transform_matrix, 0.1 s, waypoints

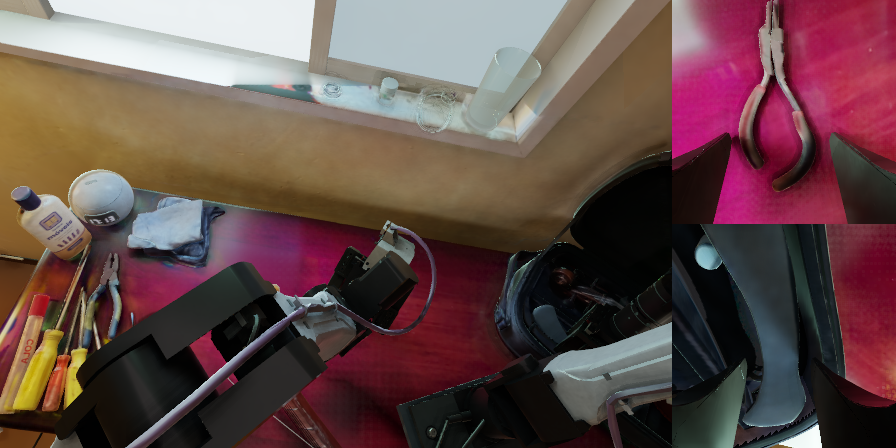R 47 -509 86, -27 12 -96, -34 92 21, 48. L 232 -201 20, 45 -50 -73, -74 -68 1, 75. Camera 57 5 686, 43 -26 -87, -28 -95 15
right matrix: -0.903 -0.336 -0.266 0.047 -0.377 0.918 0.122 -0.509 0.203 0.211 -0.956 0.086; gripper: 0.048
left matrix: 0.501 -0.737 0.454 0.232 -0.537 -0.676 -0.505 -0.201 0.679 0.009 -0.734 0.020; gripper: 0.075

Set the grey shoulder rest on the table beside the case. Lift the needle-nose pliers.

right matrix: -0.906 -0.329 -0.267 0.047 -0.369 0.922 0.115 -0.508 0.209 0.202 -0.957 0.087; gripper: 0.043
left matrix: 0.499 -0.735 0.459 0.232 -0.542 -0.678 -0.496 -0.201 0.676 -0.002 -0.737 0.020; gripper: 0.071
